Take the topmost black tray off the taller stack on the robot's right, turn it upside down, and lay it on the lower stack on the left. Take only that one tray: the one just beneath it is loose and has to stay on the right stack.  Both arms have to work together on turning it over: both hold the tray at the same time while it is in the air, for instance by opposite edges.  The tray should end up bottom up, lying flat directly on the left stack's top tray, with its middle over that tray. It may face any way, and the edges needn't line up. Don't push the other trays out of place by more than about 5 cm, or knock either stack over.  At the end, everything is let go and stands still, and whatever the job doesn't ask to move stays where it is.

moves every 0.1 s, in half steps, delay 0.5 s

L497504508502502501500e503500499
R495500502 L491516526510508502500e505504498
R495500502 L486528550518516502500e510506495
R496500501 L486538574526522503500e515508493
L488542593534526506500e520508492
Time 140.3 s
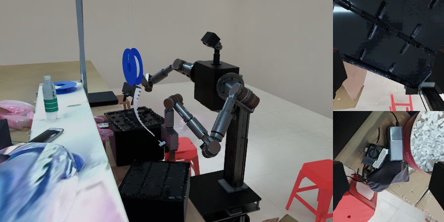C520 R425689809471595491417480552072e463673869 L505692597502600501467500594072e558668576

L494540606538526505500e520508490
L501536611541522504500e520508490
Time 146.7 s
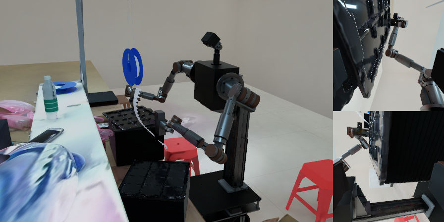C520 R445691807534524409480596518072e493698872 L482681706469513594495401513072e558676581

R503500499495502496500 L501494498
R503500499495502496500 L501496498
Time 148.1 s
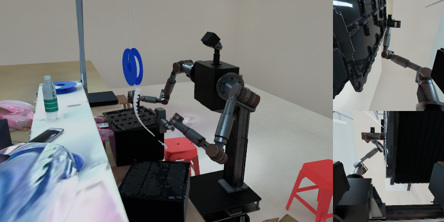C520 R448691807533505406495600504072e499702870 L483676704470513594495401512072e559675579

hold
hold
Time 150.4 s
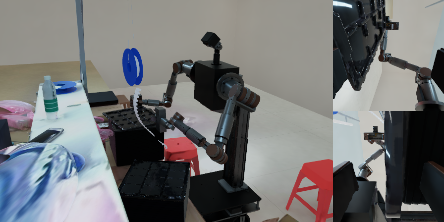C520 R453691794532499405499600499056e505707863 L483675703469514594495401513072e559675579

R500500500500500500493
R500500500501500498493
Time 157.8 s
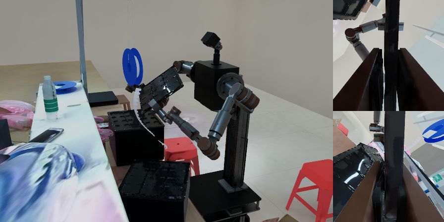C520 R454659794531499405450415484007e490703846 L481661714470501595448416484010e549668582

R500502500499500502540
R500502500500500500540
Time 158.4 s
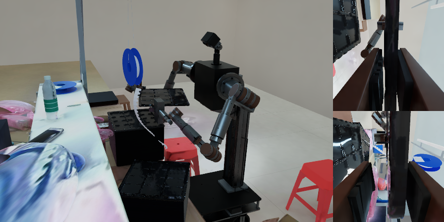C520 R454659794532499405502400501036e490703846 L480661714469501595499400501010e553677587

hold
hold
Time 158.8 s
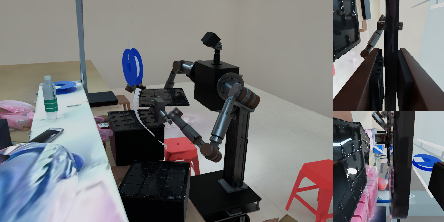C520 R454659794532499405502400501071e490703846 L480661714469501595499400501010e553677587

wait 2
L499502497e504504501
L500506487504498495491e516518502
L503512474509496488491e537534505
L505522462512496485491e554550509
L508528448514494484491e572560513
L515534433518492481491e592564516
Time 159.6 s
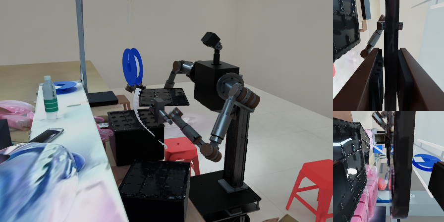C520 R454659794532499405502400501071e490703846 L480661713469501595500400501010e554678587

L523542419520490480491e608566518
L531550407520490480491e624560521
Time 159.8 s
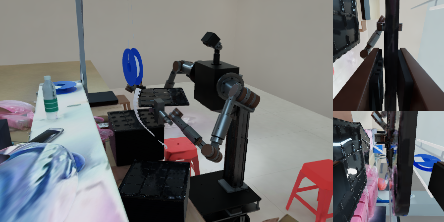C520 R454659794532499405502400501071e490703846 L480661712468500595497400499010e556680587

L545556399520488480491e635552527
L556558393518484481491e647542529
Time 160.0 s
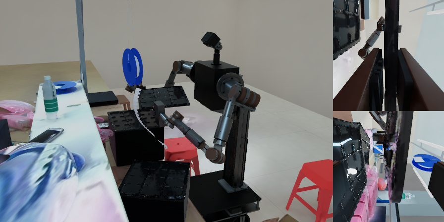C520 R454659794532499405502400501071e490703846 L481664707467497594491401494010e563686589

L570560389514484484491e650528533
L580558391513484488491e649514535
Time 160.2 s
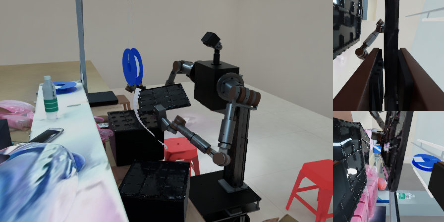C520 R454659794532499405502400501071e490703846 L483667699464493593484402487010e573693590

L588552398510484489491e642500536
L593546406506484489491e634488535
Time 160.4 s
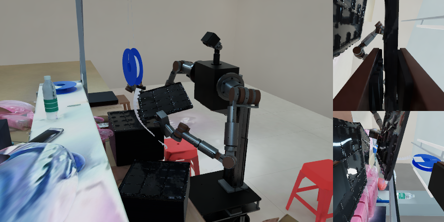C520 R454659794532499405502400501071e490703846 L487673689460489591477405478010e587699593

L589536417502486490491e620478533
L584528432499488491491e601474528
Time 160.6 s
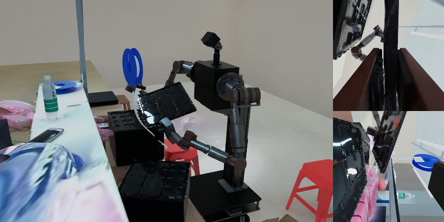C520 R454659794532499405502400501071e490703846 L494679677454486588473408471010e602703596

L572520447499490496491e583474523
L553514464499492496491e559478519
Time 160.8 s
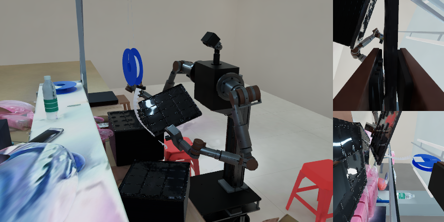C520 R454659794532499405502400501071e490703846 L504684666449484584471411465010e618704600

L531508479499496497491e534486512
L511502493e511494504
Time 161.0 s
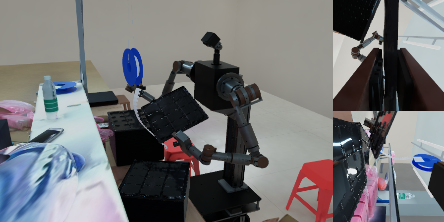C520 R454659794532499405502400501071e490703846 L514689656444485581469413462010e632702604

hold
hold
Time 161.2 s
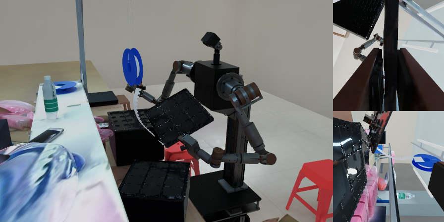C520 R454659794532499405502400501071e490703846 L522691649440486579469413461010e642700607

hold
hold
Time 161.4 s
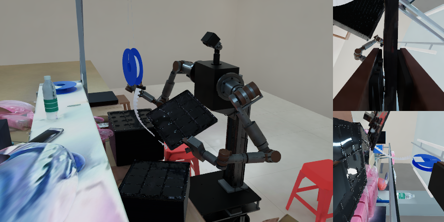C520 R454659794532499405502400501071e490703846 L527692646438487577468414460010e647698608

L495502490497496501491e499502504
L483508464489488507491e493508512
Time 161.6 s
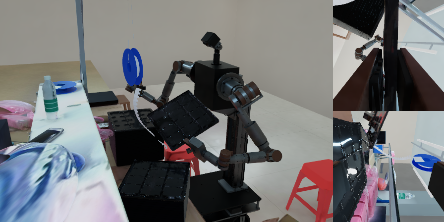C520 R454659794532499405502400501071e490703846 L528692646438487578468414461010e648697609

L468512429481480512491e481516523
L459514396474472514491e471524532
L458516368469462516491e464528542
L466518347469456516491e456530552
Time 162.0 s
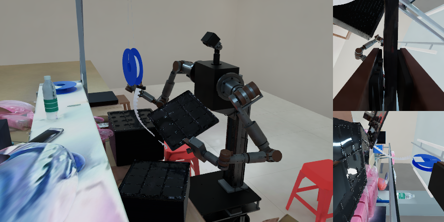C520 R454659794532499405502400501071e490703846 L528692645438488577469414461010e648697609

L480520336470452513491e447532558
L498522335471450511491e442530562
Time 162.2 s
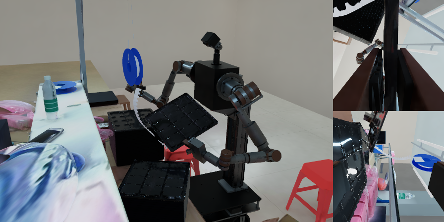C520 R454659794532499405502400501071e490703846 L526693640434489574474410464010e647698611

L518530343476450506491e437526562
L535538362484452503491e437522562
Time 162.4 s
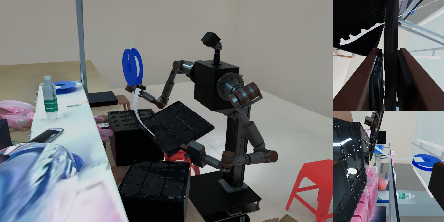C520 R454659794532499405502400501071e490703846 L521695627426494567483405472010e644701614

L543542386489456502491e439518559
L547546411494462500491e441512551
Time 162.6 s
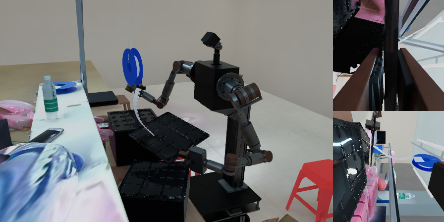C520 R454659794532499405502400501071e490703846 L518698610416497553493402483010e639705620

L543544439497470497491e450508544
L533534461499478497491e463504531
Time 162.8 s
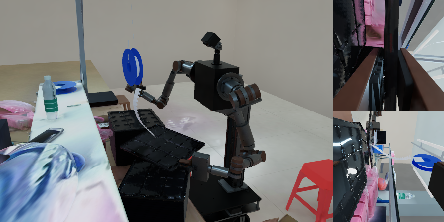C520 R454659794532499405502400501071e490703846 L519701591407499537498400493010e632708627

L520520480500488500491e479502518
L506508494e492500505
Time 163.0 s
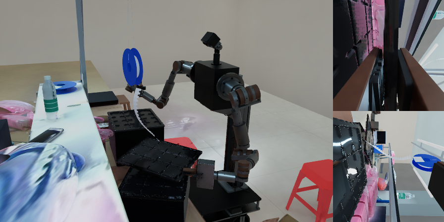C520 R454659794532499405502400501071e490703846 L523706577402500520500400499010e626710633

hold
hold
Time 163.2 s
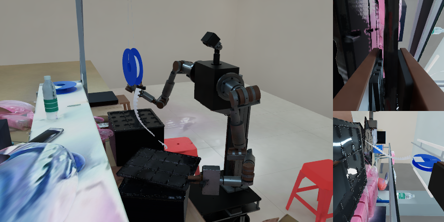C520 R454659794532499405502400501071e490703846 L528711568400501507499400501010e620711639

hold
hold
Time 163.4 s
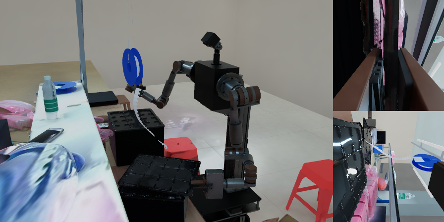C520 R454659794532499405502400501071e490703846 L531715565400502500498400501010e617711641

L500502500e500500500
L500506500e500500500
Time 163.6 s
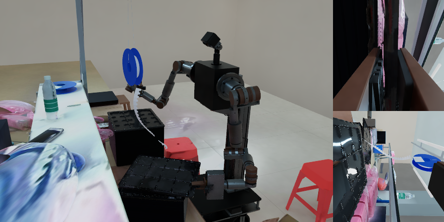C520 R454659794532499405502400501071e490703846 L532715564400502499498400501010e616711642

L500506500e500500500
Le500500500
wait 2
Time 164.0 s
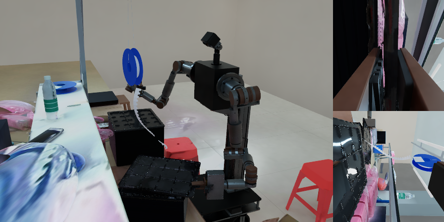C520 R454659794532499405502400501071e490703846 L532715564400502499498400501010e616711642

hold
hold
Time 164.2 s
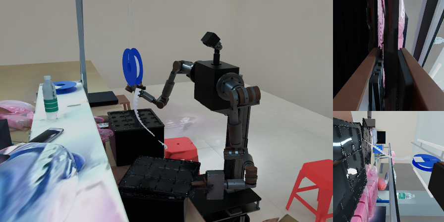C520 R454659794532499405502400501071e490703846 L532716564400502499498400502010e616711642

L500500500500500500537
L500500500500500500537
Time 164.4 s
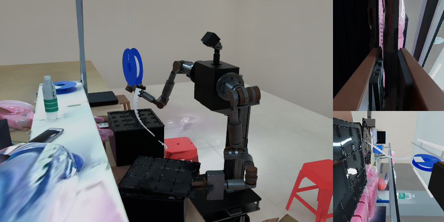C520 R454659794532499405502400501071e490703846 L532716564400502499498400502010e616711642

L500500500500500500520
hold
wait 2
